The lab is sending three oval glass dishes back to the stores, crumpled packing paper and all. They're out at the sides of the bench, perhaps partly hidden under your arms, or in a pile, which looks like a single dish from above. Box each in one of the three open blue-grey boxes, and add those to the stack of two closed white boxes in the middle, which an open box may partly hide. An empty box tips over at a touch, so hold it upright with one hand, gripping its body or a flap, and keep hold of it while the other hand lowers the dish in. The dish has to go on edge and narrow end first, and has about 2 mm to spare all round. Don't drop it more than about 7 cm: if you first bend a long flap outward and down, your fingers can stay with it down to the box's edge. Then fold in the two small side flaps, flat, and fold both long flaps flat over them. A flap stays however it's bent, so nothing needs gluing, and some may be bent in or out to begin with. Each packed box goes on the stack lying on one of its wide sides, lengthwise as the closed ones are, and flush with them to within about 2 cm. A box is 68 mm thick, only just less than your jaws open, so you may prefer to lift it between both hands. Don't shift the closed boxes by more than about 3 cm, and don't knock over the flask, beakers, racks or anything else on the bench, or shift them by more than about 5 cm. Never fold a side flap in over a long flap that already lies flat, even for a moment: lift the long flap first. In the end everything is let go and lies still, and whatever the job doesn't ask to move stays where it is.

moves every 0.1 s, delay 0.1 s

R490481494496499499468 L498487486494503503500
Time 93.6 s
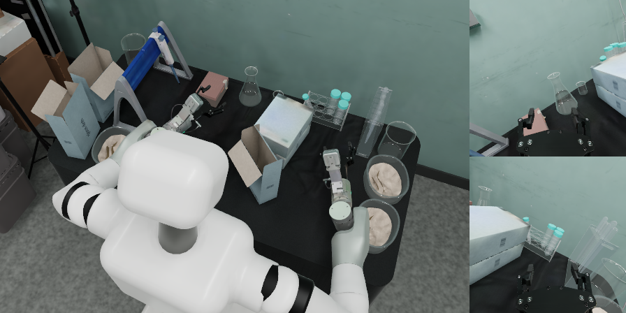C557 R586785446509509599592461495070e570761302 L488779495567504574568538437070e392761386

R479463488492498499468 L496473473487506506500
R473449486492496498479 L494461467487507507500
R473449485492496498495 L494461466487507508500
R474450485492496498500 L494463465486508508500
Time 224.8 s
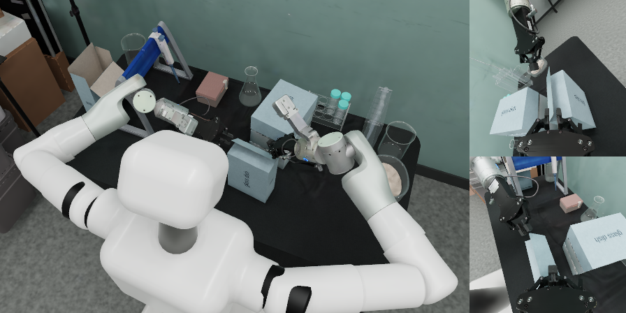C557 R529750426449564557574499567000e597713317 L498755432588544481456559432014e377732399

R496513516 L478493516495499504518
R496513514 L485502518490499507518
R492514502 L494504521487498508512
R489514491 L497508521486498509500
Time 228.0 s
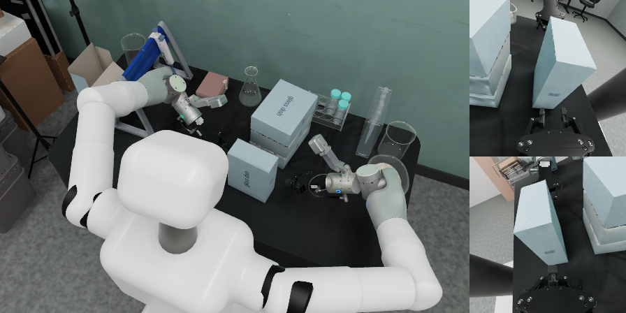C557 R543787414421553532552530580000e595725318 L494791441562553442450469419031e419711425

R497508501499498501500
R497508500
R497506501
R498504500
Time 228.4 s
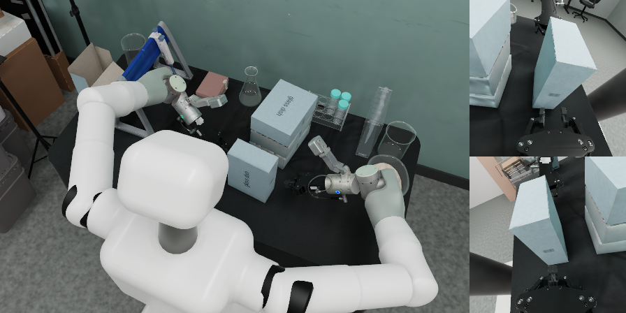C557 R543790414421553530551531580000e594726320 L494791441562553442450469419031e419711425

R498502500
R498501499
R498500499
R498500499
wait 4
R492505504500499501500 L508505493500498500500
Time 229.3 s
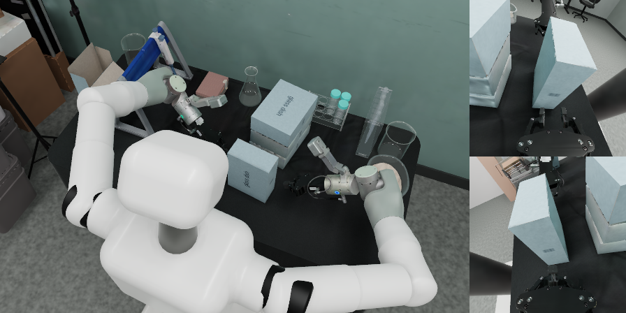C557 R542790414420552530551531580000e594727321 L495792441563553443451470418031e419711425

R487508507 L514508487
R488507505500498500500 L509506486499499500500
R490506505 L507504491e493504499
R490506507500499500500 L508502492e494505499
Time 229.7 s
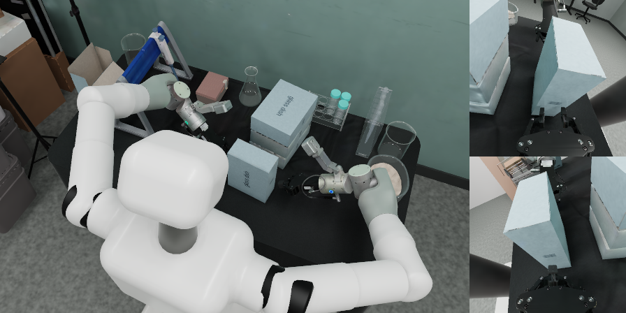C557 R538793416420552529549531581000e593728324 L498794437563554444452470418031e419711425

R491504505 L509500494
R493502504 L507500494
R495501504 L507500495
R494501504 L508499494
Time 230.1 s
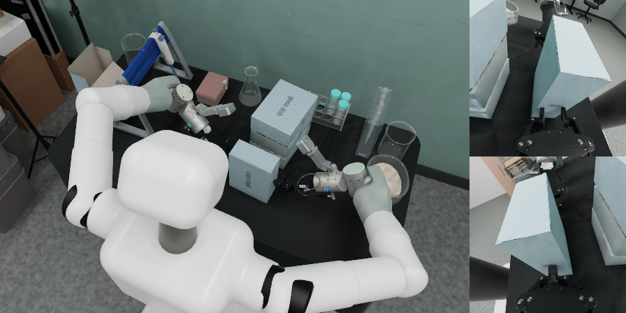C557 R535794418420552528549531582000e592729326 L501794436564553444453469417031e418712425

R494500503 L508499494
R491499504 L507498494
R488498505 L506498494
R486498506 L506498494
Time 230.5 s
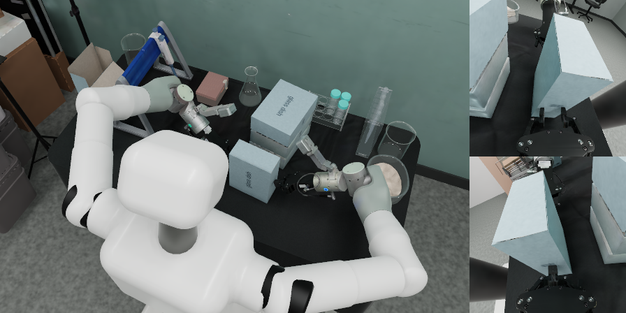C557 R536795418420553528550532581000e592729326 L501795436563554445454469417032e418712425

R487497505 L507498494
R487497504 L507498494
R487497504 L507498493
R487496503 L507498493
R487496503 L507497493
R487496503 L507497493
R487496503 L507498493
R487496503 L507498493
R487496503 L507497493
R487496503 L507497493
R487496503 L507498493
R487496503 L507497493
R487496503 L507497493
R487487503 L507489493
R487479503501498501500 L507480493
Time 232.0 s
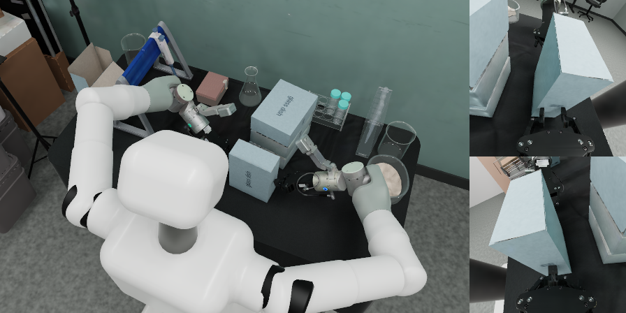C557 R535795419421554529551532580000e592729326 L500795437563555445454469417032e416710425

R487470502506497500500 L508471492503501495500
R489463503510498498500 L510466493507501492500
R488459502515498495500 L509462492511502490500
R487457500518497493500 L508461491514502488500
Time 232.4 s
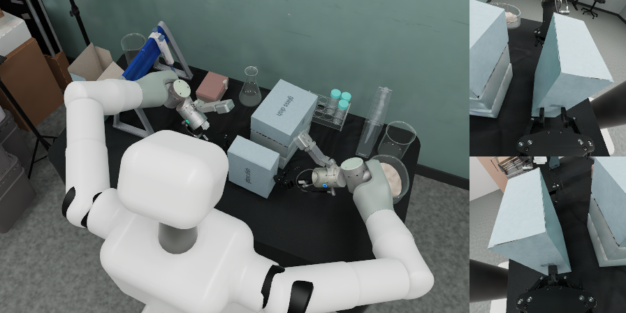C557 R535786419425557534553520582000e594725321 L500786437566558452453481414032e409704423

R487456499519497493500 L508459490515502487500e465483489
R487457499519497493500 L508459489515503487500e466487487
R487457498519497493500 L509457490515503486500
R487458498519498492500 L509457489515503486500
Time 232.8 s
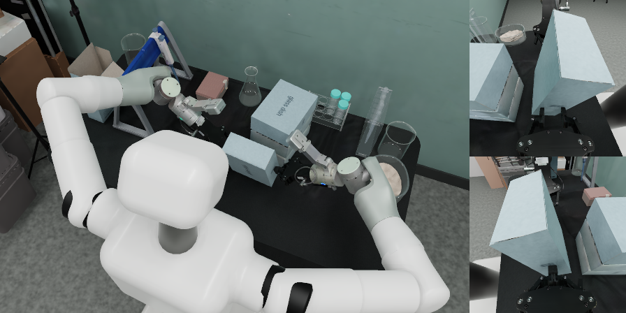C557 R534773419433557547553493585000e597720312 L500774437573558465452508413032e396698418

R488459498518498492500 L509458489515503487500
R488460498518497492500 L509458488516503487500
R488462499519497492500 L510460489516504486500
R488465499519497492500 L510463490515504486500
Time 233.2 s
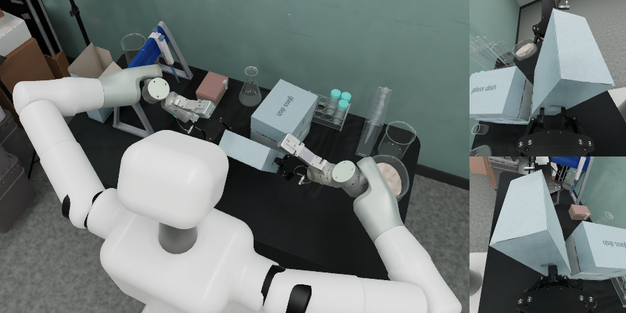C557 R535761419441554560550465579000e598716304 L500763437581555479455535418032e386695413

R489469500518497492500 L510467490515504487500
R489471501518497492500 L510469491516504487500
R490473502518497492500 L511472492516504488500
R491475503518497492500 L512474492516505488500
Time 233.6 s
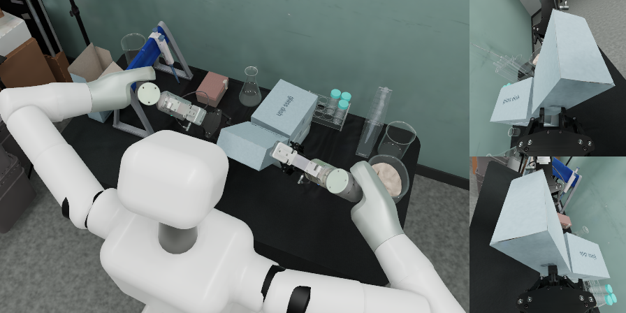C557 R535752420449546572543440568000e598713299 L501754440588547490461560430032e380695408

R491477504517497492500 L512475492515505488500e493509495
R491479504517497493500 L511477492514505488500e494510496
R494482508516497493500 L514481496513505489500
R497485512514497494500 L517485500512505490500
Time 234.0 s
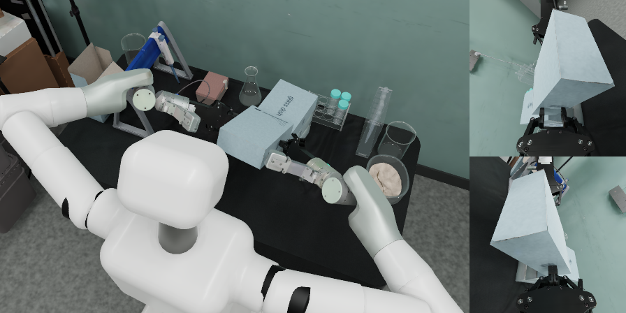C557 R537745424455536582532421552000e598713297 L504747444593536499469579447032e379697407

R501488520512497495500 L521488508511505491500
R504492526511497495500 L524492514510504493500
R506495529509497497500e499516522 L526495518507504494500
R506496529507497498500e498516523 L526497518505505495500
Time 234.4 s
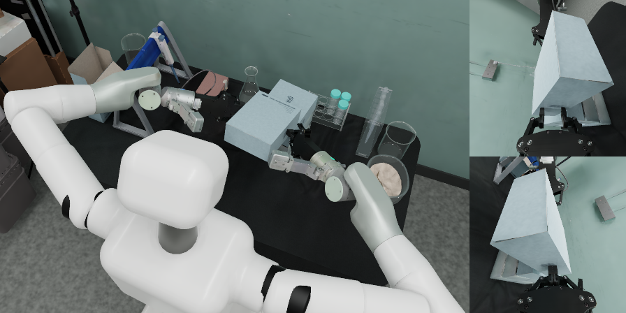C557 R544744434457528586524412540000e598715302 L510745454596527502476589460032e385699412

R502497524506498499500 L522498513504504496500
R502497525506498499500 L522498514505504496500e523511514
R504496528506497499500 L524498518505504496500e527513514
R504496526506497499500 L523498515504503496500
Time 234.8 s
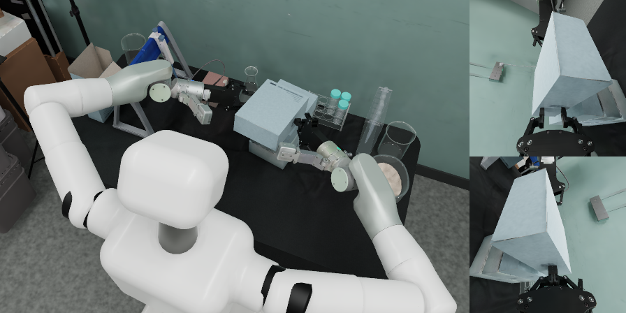C557 R550745444458524588521409535000e597720309 L517746465597523503479592467032e394701418

R504496526506498498500 L524498516504503496500
R505497528506498498500 L525499518503504496500
R502496524505498499500 L522499513503503497500
R500496521503498500500 L519499510502503497500
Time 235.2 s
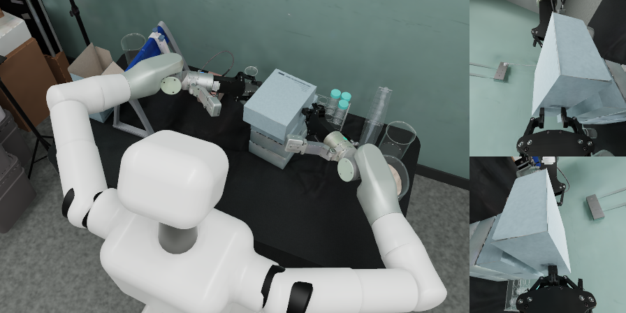C557 R557747454460520589518406529000e596722317 L523747475598520504482594472032e405705422

R498497519503497500500 L518499508501503497500
R498497517503497500500 L517500507500502498500
R495496511502498501500 L514499501500503498500
R494495510502498501500 L513498499500503498500
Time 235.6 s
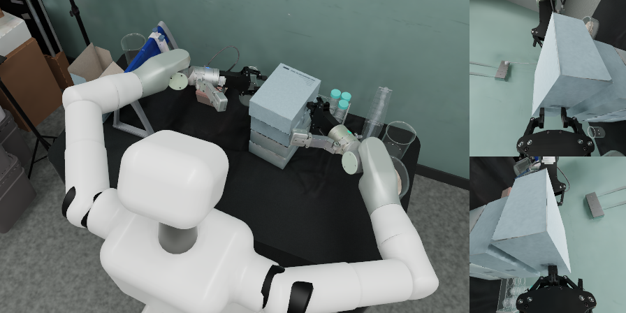C557 R560748461460519589517405528000e594724323 L527749481598518503483595474032e413708424

R493495509502497501500 L512498499
R493495509502497501500 L512498498
R493495508 L512498497
R492495507 L511498497
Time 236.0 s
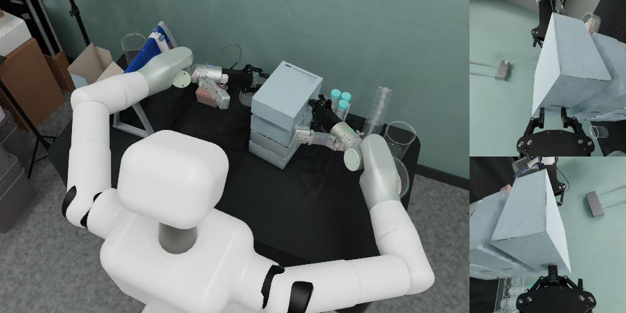C557 R562749463459519589517405528000e593724326 L528749484598518503483595474032e417710425

R492495507 L511498497
R492495507 L511498497
R491494505 L510497495
R489493503 L508497492
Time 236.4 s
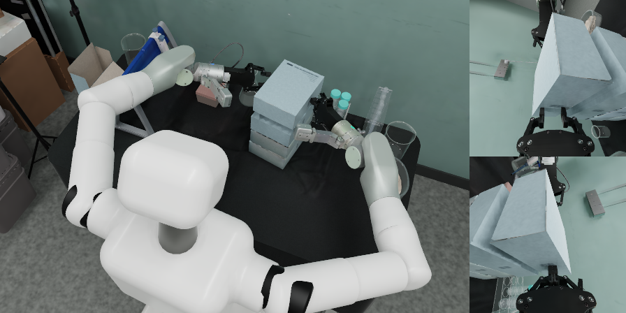C557 R563749465459519589517405528000e593725327 L529750486598518503483595474032e420711425

R489493501 L507496491
R488493501 L507496491
R488493501 L507496491
R488493501 L507496491
R488493501 L507496491
R488493501 L507496491
R488493501 L507496491
R488493501 L507496491
R488493501 L507496491
R488493501 L507496491
R488493501 L507496491
R487498501502497501500 L506500490
R487501501502497501500 L505504490500502499500
R486503501501497501500 L505505490
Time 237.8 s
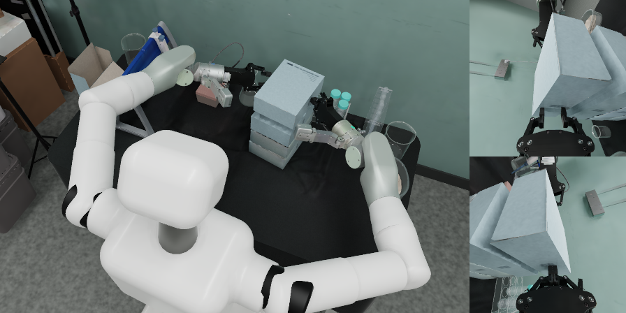C557 R563751465459518589517405527000e592725328 L529751486598518504483595475032e420711425

R486502501501497501500 L505505490
R487501501502497501500 L505504491
R487499501502497501500 L506502491
R488500501501497501500 L507503491
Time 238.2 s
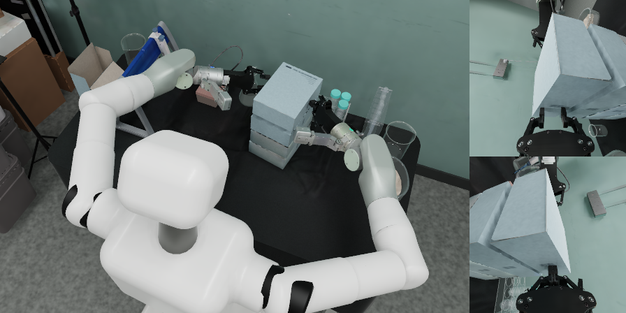C557 R563753466459518589516405527000e592726328 L529754486598518504483595475032e420713425

R488501501501497501500 L507504491
R488499501501498501500 L507502491
R488496501 L507499491
R488494501502497501500 L507498490
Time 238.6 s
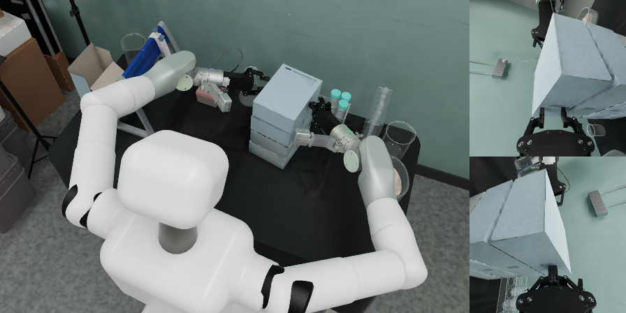C557 R563755466459519589516405527000e592727329 L529755486598518504483595475032e421713425

R488494500502497501500 L507498490
R488495500501498502500 L507498490
R488495501 L507498491
R488494501501497501500 L507498490
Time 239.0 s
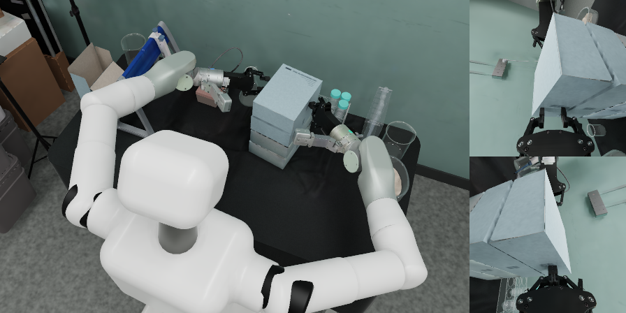C557 R563755466459518589517405527000e592727329 L529755486598518504483595475032e421713425

R488494500501497501500 L507497490
R488494501501497501500 L507497490
R488494501 L507498490
R488494501 L507497491
R488494501 L507497491
R488494501 L507497490
R491495499 L504498493
R494496497 L500499495
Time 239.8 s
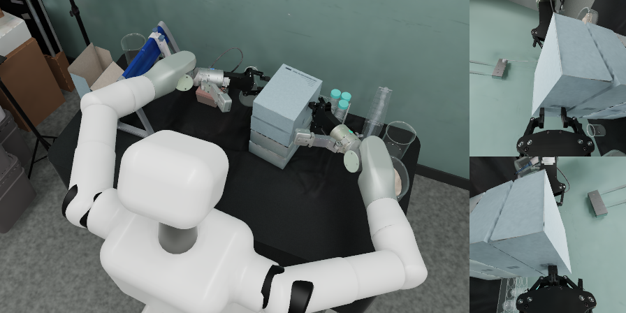C557 R562755465458518589516405527000e592727328 L528755486598518503483595475032e421714425

R498497495 L498500497
R503498495 L497501498
R507494487 L485496497
R510491478 L472491495
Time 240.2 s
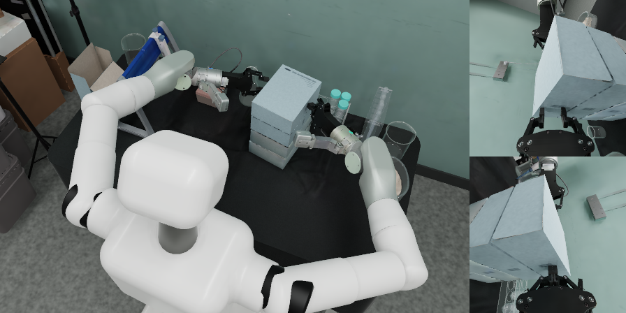C557 R562753461455517588517405527000e593726325 L525754484599517500483595475032e416712424

R511491473 L468487488
R509494472 L471489480
R507497482 L483494483
R503501482 L487495480
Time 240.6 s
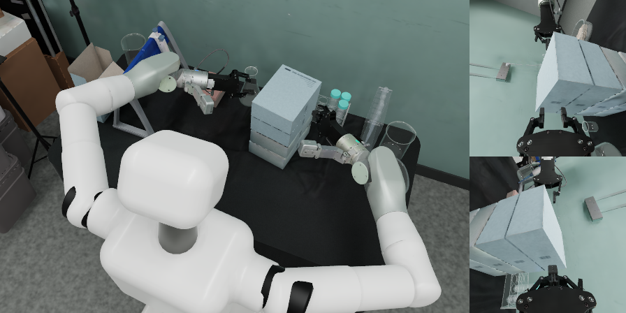C557 R564751453455517588516405527000e595724317 L516751478599517501484595475032e404709422

R499504478 L487496473
R499507476 L486496471e467498486
R501506485 L491497482e479502490
R502503494 L493497486
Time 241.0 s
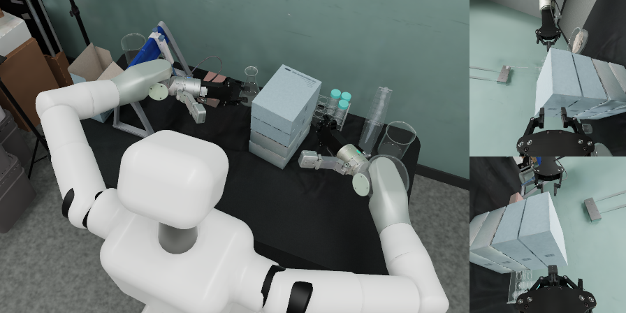C557 R563753445455517588517405527000e596723311 L512749469599517501484595475032e395707418

R502500499 L493498485
L493498486
L494498489
R502500499 L495499491
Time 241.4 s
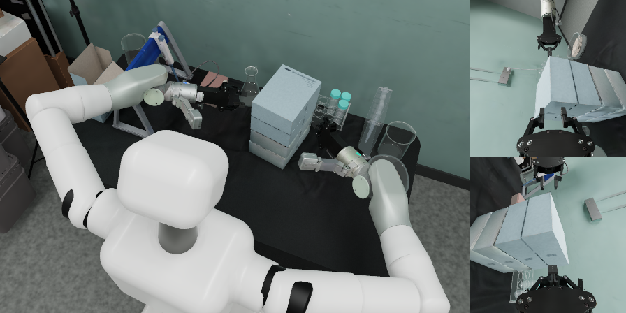C557 R563753445455517588517405527000e596722310 L510749463599517501484595475032e389707416

L495499492
L495499493
L496499494
L496500494
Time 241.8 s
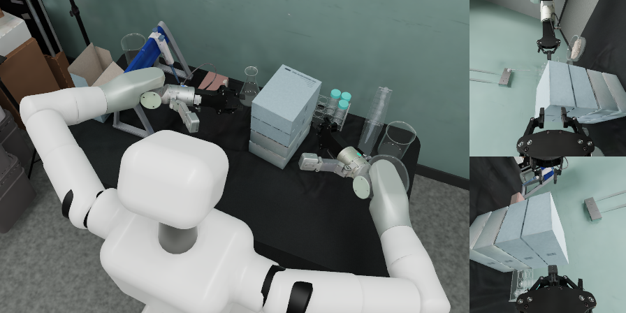C557 R564753445456517588517405527000e596722310 L508748460599517501484595474032e387706414

L497500495
L497500498
L498500499
hold
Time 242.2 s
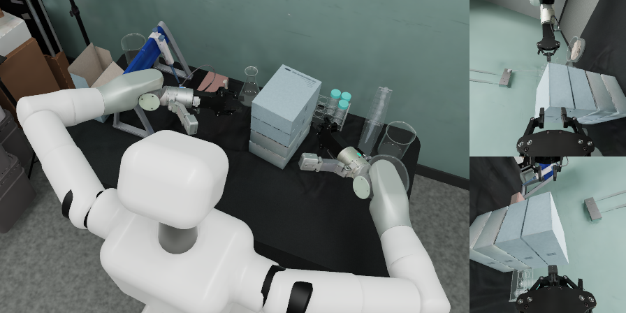C557 R564753445456517588517405527000e596722310 L508748459599517501484595474032e386706413

hold
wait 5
Le495514496
Le492528493
Le492535491
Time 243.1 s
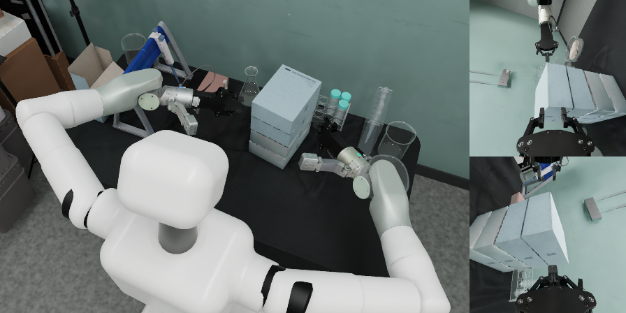C557 R564753445456517588517405527000e596722310 L508748459598518500483595475032e385710412

Le494537489
L497505501e496540488
L495512500499499503500e498543486
L494515500499499503500e500549483
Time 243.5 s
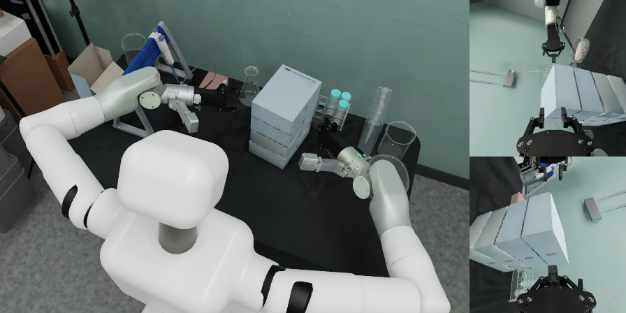C557 R564753445456517588517405527000e596722310 L509746459599515500486596475032e384720410

L494510502499498502500e503556480
L494506503e508564477
L493506504e512572473
L490506506499497502500e517578470
